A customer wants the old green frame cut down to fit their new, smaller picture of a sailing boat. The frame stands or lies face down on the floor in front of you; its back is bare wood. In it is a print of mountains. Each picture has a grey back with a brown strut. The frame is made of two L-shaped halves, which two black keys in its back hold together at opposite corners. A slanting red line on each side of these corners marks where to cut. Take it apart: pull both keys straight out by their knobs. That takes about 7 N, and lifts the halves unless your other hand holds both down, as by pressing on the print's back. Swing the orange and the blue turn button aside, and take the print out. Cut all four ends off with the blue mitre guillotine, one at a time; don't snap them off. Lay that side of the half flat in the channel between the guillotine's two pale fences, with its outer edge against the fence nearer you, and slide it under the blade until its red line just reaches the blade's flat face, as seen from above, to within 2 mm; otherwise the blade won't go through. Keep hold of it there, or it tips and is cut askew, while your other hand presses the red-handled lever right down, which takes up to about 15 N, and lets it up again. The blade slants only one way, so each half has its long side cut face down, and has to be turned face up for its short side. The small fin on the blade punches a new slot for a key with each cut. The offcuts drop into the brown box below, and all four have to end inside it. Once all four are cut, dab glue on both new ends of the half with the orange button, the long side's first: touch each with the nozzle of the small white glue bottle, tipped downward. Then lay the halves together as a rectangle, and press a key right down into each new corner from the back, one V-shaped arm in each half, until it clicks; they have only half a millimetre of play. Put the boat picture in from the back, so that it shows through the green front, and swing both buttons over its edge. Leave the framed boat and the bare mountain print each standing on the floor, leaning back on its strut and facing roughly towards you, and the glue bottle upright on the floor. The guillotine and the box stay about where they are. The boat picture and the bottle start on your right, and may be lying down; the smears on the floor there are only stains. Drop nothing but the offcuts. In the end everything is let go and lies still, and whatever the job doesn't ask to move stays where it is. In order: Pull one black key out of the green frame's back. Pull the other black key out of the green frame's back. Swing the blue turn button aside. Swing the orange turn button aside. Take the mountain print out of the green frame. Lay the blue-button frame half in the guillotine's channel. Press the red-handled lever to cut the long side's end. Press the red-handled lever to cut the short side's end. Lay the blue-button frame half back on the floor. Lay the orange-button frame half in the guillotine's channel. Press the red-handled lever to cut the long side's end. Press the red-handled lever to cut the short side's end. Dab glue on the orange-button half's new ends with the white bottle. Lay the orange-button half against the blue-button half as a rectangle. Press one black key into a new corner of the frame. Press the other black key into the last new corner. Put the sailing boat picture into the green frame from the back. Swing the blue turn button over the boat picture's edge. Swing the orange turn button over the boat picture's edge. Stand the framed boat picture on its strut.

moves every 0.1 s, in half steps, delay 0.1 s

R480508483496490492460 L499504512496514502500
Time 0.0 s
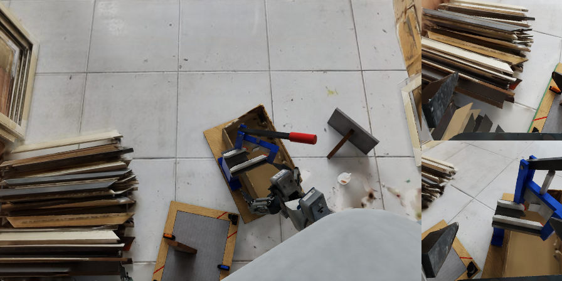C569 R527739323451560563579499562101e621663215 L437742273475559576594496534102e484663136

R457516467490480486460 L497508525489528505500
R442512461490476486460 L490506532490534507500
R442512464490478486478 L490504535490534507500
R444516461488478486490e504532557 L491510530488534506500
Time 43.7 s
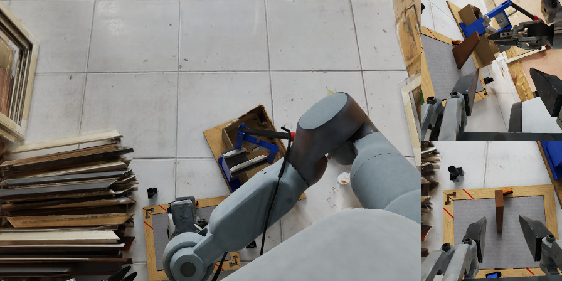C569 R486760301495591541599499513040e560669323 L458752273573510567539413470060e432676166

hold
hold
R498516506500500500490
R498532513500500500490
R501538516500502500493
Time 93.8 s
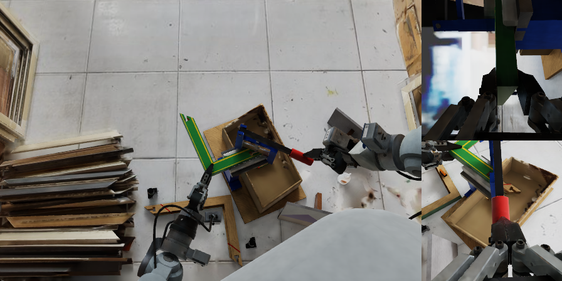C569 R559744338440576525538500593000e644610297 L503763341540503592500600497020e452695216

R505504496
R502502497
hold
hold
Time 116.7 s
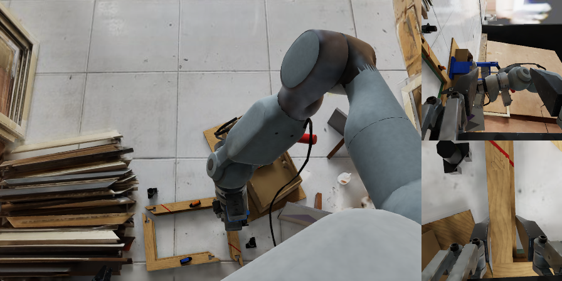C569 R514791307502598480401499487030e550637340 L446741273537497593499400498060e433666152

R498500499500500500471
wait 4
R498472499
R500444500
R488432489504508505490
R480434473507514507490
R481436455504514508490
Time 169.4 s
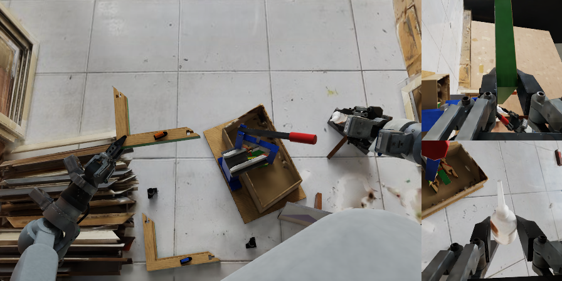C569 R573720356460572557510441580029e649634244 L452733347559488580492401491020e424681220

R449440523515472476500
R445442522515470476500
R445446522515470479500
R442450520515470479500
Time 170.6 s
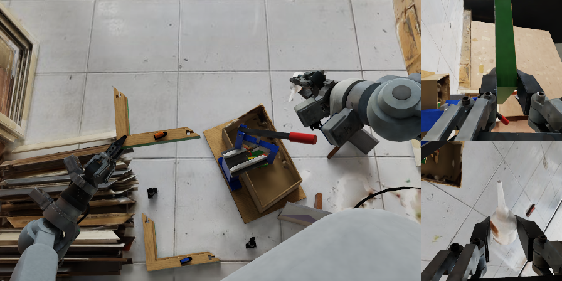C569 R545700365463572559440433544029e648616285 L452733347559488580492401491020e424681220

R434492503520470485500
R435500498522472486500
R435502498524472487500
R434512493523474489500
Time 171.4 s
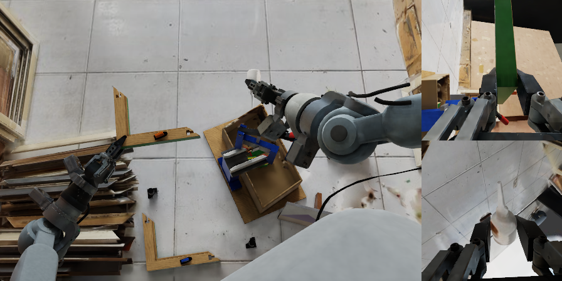C569 R521703366452555569421440493029e630611316 L452733347559488580492401491020e424681220

R435530488530482496500
R439536489531484498500
R432536489534486500500e483638478
R440544487532490500500e480638466
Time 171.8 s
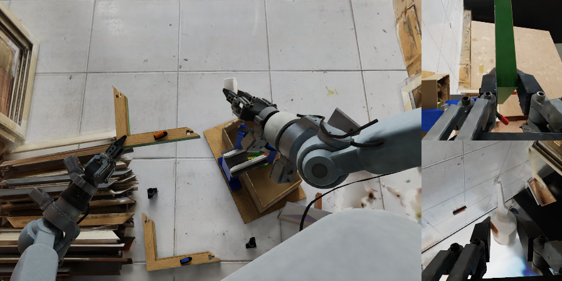C569 R508709364444539573422446469029e625631317 L452733347559488580492401491020e424681220

R448542487530492502500
R455540490530494502500
R461534492525498503500
R469528495520500502500
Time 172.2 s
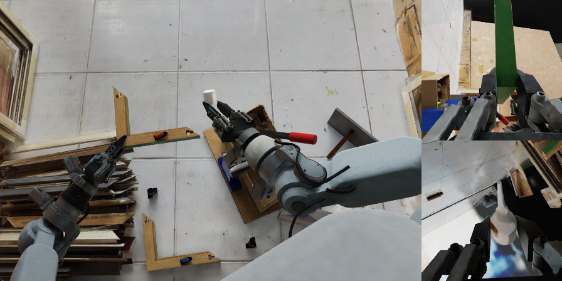C569 R499716360440521577425454453029e621653310 L452733347559488580492401491020e424681220

R482514502512500501500
R486510502509500501500
R480502501512498501500e493542461
R477506494510498500500e491544457
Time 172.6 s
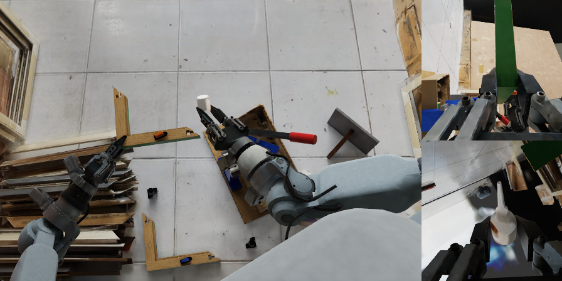C569 R495719359438514577425458448029e618663304 L452733347559488580492401491020e424681220

R487506498507500500500
R486502500507500500500
R483500500509500501500e491534464
R482502497509500501500e492538453
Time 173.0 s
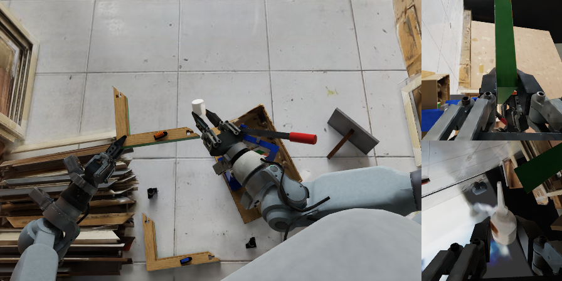C569 R492720358438509578426462445029e617669298 L452733347559488580492401491020e424681220

R490506500
R494500505
R494494505e498508489
R494492505e498508489
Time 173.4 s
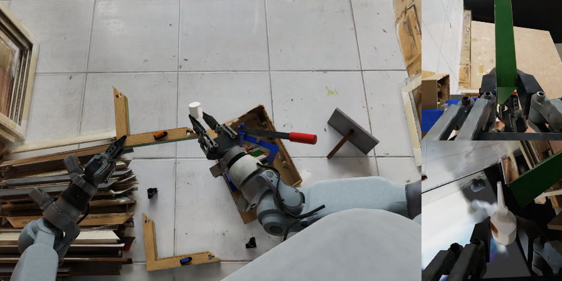C569 R492722357438508578425463445029e616673293 L452733347559488580492401491020e424681220

R495492504
R494492505
R495492504
R494492505
R494492505
R494492505
R494492505
R494492505
R495494504
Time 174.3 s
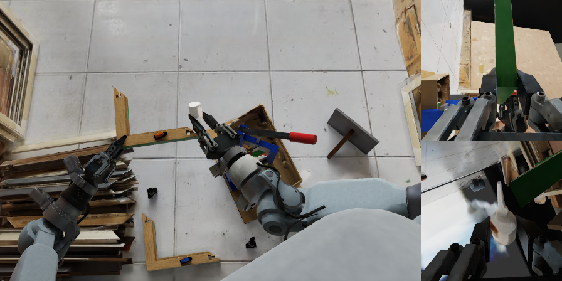C569 R492722357438508578425463445029e616673292 L452733347559488580492401491020e424681220

R496494502
R497496500
hold
hold
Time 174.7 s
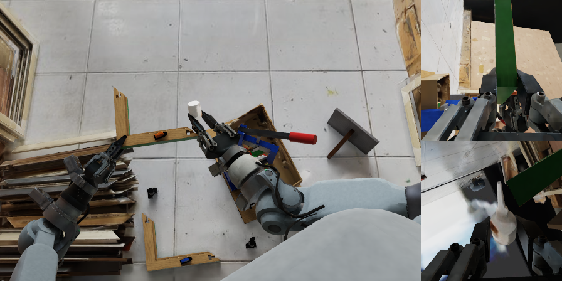C569 R491722357438508578425463445029e616674291 L452733347559488580492401491020e424681220

hold
R489492509
R481488516
R485488514e493518475
R487492511e495522465
R493498507
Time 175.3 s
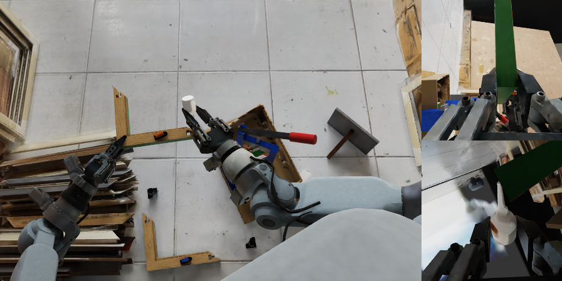C569 R487719360438508578426463445029e614676290 L452733347559488580492401491020e424681220

R491496509
R491496506
R490496503e493518468
R492500497e494522459
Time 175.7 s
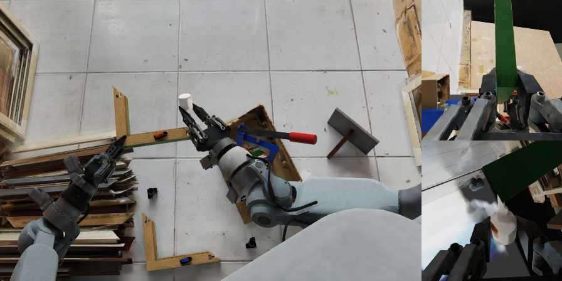C569 R485718361438507578426463444029e613678287 L452733347559488580492401491020e424681220

R499506492
R497506490
R497504493
R499504494e500506483
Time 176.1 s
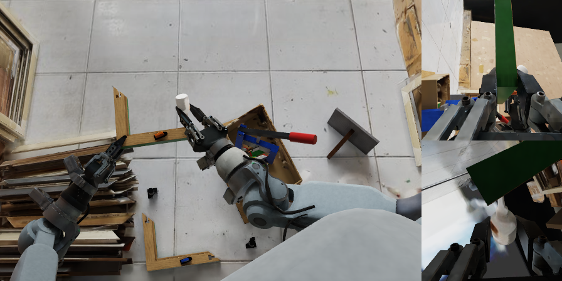C569 R484718360438507578425463445029e612681283 L452733347559488580492401491020e424681220

R501506496e500506483
R502504497
R503504500
R501504498
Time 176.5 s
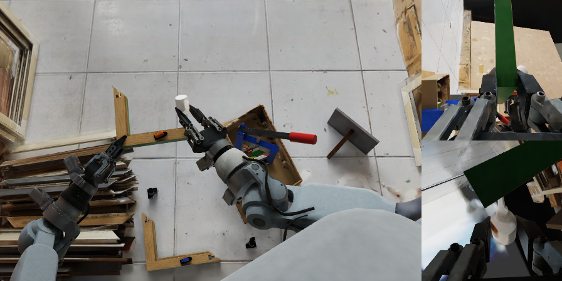C569 R484718359438508578425463445029e611681281 L452733347559488580492401491020e424681220

R501504498
R501504498
R501504498
R501504498
R501502498
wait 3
R500504497
R497506493
R497506493
R498504496e498506486
R498504496e499506487
R500504497
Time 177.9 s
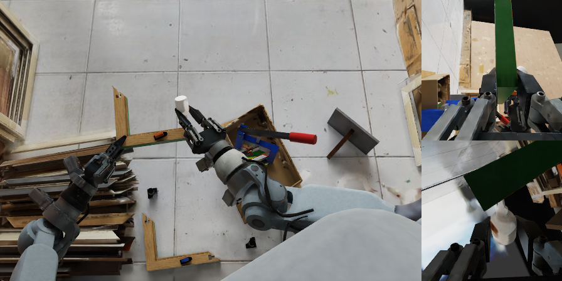C569 R484719359439508579425463445029e611682280 L452733347559488580492401491020e424681220

R500502497
R500502497
R500504497
R500504497
R500502497
R500502497
R500502497
R500502497
R500502497
R500502497
hold
R508500503
R515500510
R520498514
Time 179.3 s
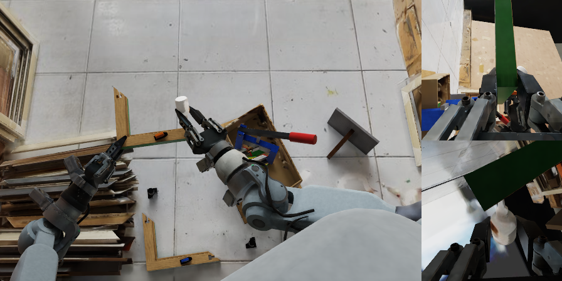C569 R485719359438508578426463445029e612682279 L453733347559488580492401491020e424681220

R515498513e505502479
R507498507e498510472
R502500504
R497500500
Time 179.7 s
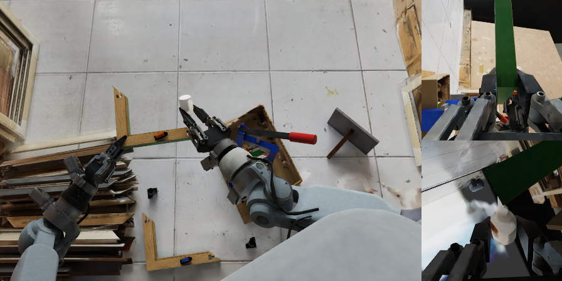C569 R486720360438508578426463445029e612682276 L452733347559488580492401491020e424681220

R495498497
R493498495e490512476
R493500493e489514470
R497500498
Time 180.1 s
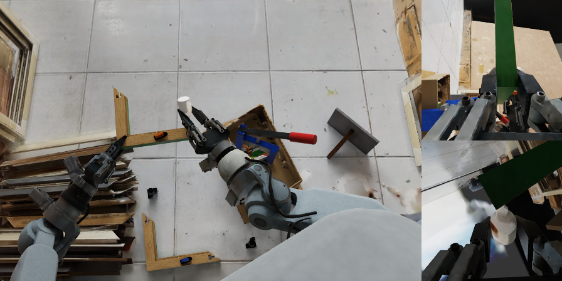C569 R485720359438508578425463445029e611683274 L452733347559488580492401491020e424681220

R498500499
hold
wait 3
R496500495
R493500493
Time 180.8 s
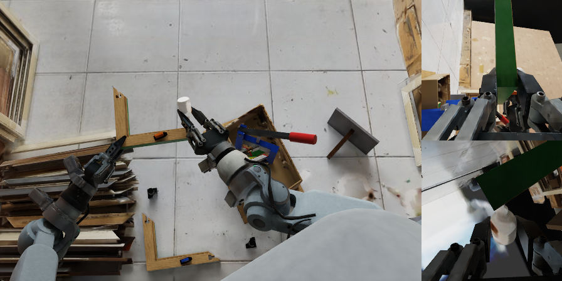C569 R485720359439508578425463445029e611684272 L452733347559488580492401491020e424681220

R493500493
R493500493
R493500493
R495500494
R495500494
R496500495
R496500495
R496498495
R497498498
hold
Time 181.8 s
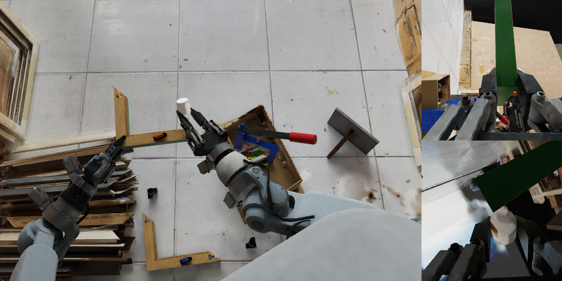C569 R485720358439508579425463445029e611684272 L452733347559488580492401491020e424681220

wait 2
R499490502497500500500
R500484503494502501500
R488472504496500499500 L509500494511500513490
R476466503496498499500 L519502487520498524490e491494491
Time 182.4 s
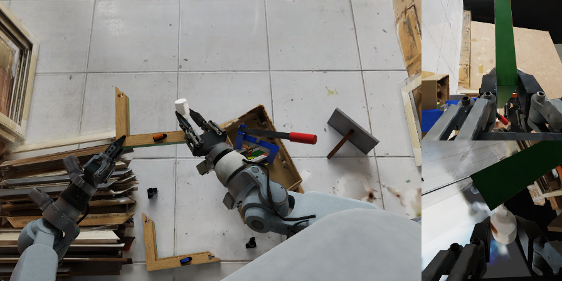C569 R483718357438511578425462446029e610684272 L453732347560487579495401487020e424681220

R476462517500498500500 L520504482522496528490
R480466532501500498500 L519508477521496529490
R483470542503500500500 L516506477521496529490
R485468546 L519506477519496528490
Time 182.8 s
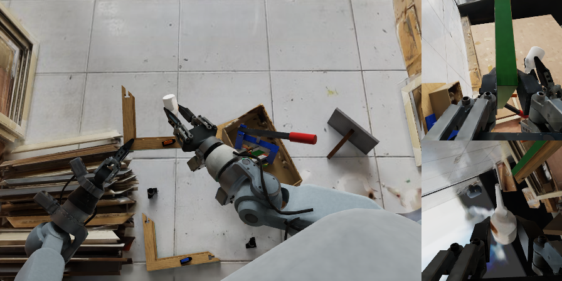C569 R476712359435512575427461444029e608685275 L458732345560486579517406471020e423680217

R489474551506502499500 L516506477521496529490
R489476551506504499500 L519506477521496529490
R487478550504506501500e469512512 L516508477521496529490
R485480546504506501500 L515508479518496527490
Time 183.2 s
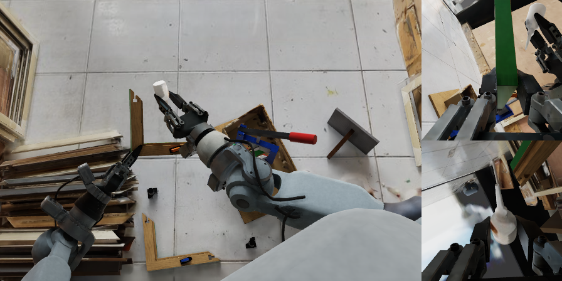C569 R471708365435510575427462443029e603687279 L462732342561486578537418457020e422681213

R495486535504506501500 L509508484510498517490
R496488527504506501500 L506506485510498514490
R493492520503506500500 L505506486511498515490
R490492517502506501500 L506510485508498516490
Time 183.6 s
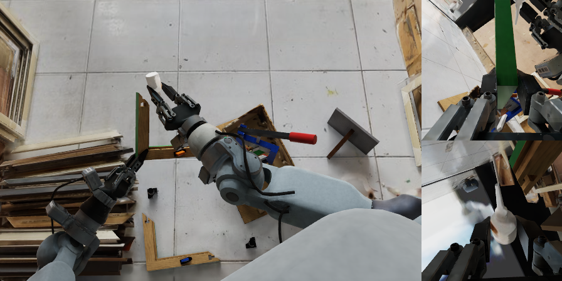C569 R468706368436508577427463443029e599689280 L465732340561486578547428450020e422681211

R494494515502506501500 L504510488508496513490
R501498516 L500506490503498507490
R507498515 L503508490503498510490
R510498514 L504506488510498514490
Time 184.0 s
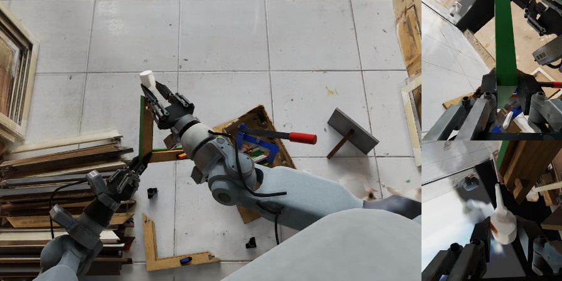C569 R465705368437508577426463444029e596690280 L466732339561487578553434447020e423681209

R510498514 L506508485511498515490e507506483
R510498514 L505510486510498514490
R510498514 L497506493504496508490
R510498514 L493504495
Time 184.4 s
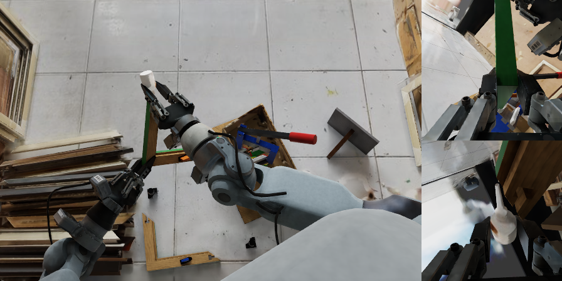C569 R465705368437508577426463444029e596690280 L468733337562487578559443443020e423682207

R510498514 L492504494
R509498511 L491506496
R506498509 L491506496
R505498506 L491506496
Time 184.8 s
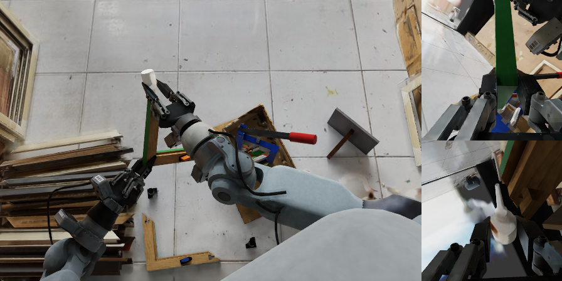C569 R466705369438508578426463444029e596690280 L468733337562487578559443444020e423681207

R503498502 L494506498
R503500502 L494504498
L494504498
L494504498
L494504498
L494504498
L494504498
L497504498
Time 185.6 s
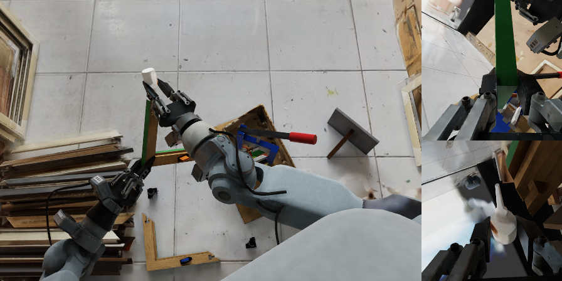C569 R466705370438507578425463445029e596690280 L467733337561487578560443444020e423681207

L498504499
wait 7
R495500494
R489500487
R487500484
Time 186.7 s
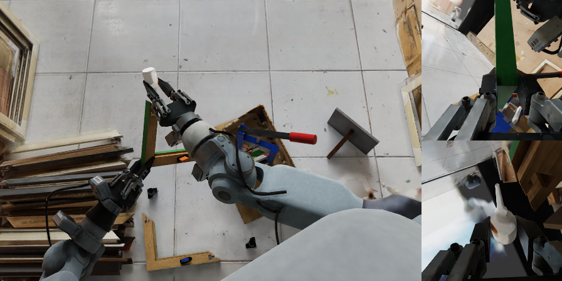C569 R466705370439507579425463445029e596690280 L467734337561488578560443444020e423681207

R486502482
R487500484
R486500482
R486502482
